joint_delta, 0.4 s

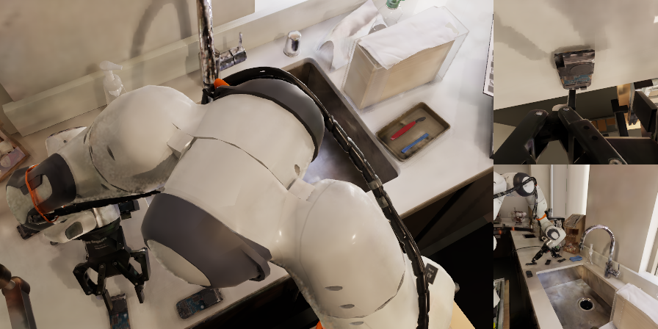R joints 34 29 0 -117 29 105 -148, 287 331 47, -73 8 -68, -23 -96 13, 60. Camera -4 206 961, 45 -21 -87, -42 -91 0

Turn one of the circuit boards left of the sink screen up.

R480522535516504541431501
